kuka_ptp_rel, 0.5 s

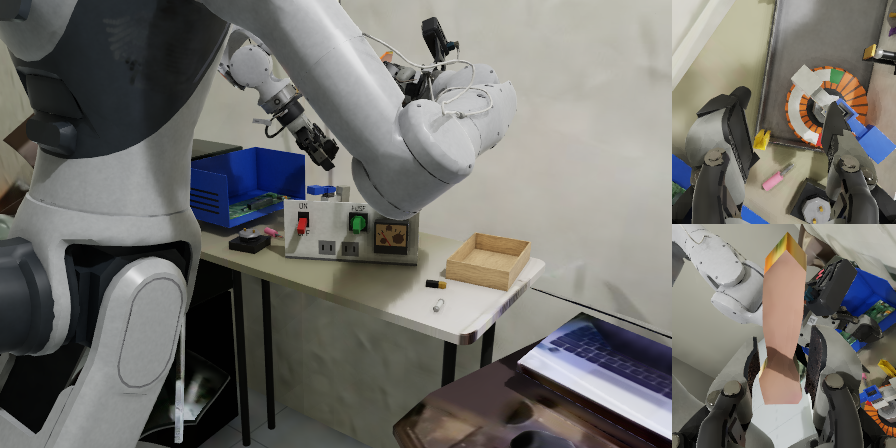R joints -73 -47 80 -99 26 -34 60, 399 -131 348, 19 98 9, 71 -8 -70, 35. L joints -17 -66 38 -105 -15 22 -12, 428 -10 173, 40 -47 -79, -78 -63 -2, 47. Camera -517 -756 445, 75 58 -32, 61 -79 0

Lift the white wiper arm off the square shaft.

R: GRIP(0.0)
L: PTP_REL {A1 8.27, A2 -3.49, A3 -7.59, A4 -4.17, A5 -12.98, A6 25.81, A7 10.12}
L: GRIP(50.0)
